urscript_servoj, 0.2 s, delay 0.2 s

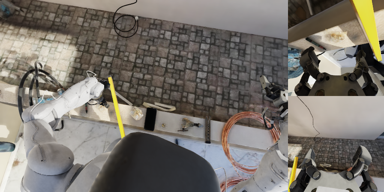R joints -54 -51 99 -111 -38 -4 63, 559 -338 649, 93 28 -24, 29 -96 -2, 120. L joints 57 -44 -31 -66 24 7 -64, 294 396 83, -17 2 -99, -11 -99 0, 118. Camera 178 25 1214, 23 9 -97, 37 -93 0
servoj([-0.9477, -0.8820, 1.7328, -1.9334, -0.6549, -0.0774, 1.1052]) # right
rq_move(0) # right
servoj([0.9974, -0.7614, -0.5488, -1.1601, 0.4229, 0.1289, -1.1155]) # left
rq_move(5) # left

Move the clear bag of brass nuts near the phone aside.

servoj([0.9742, -0.8849, -0.4811, -0.9557, 0.5045, -0.0158, -1.0330]) # left
rq_move(27) # left
